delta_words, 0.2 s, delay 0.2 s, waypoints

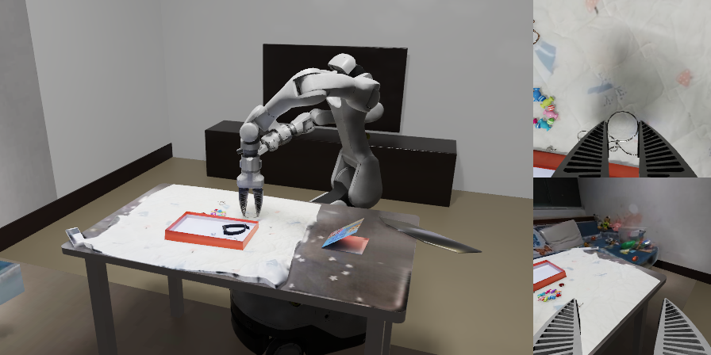R -105 651 2084, -86 37 -35, -37 1 93, 119. L -61 780 1734, 0 100 -1, 100 0 -9, 46. Camera 808, 0 34 94, 100 0 0

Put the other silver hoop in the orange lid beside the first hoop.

L left 1 up 14 near 1 tipaway 1 close 7
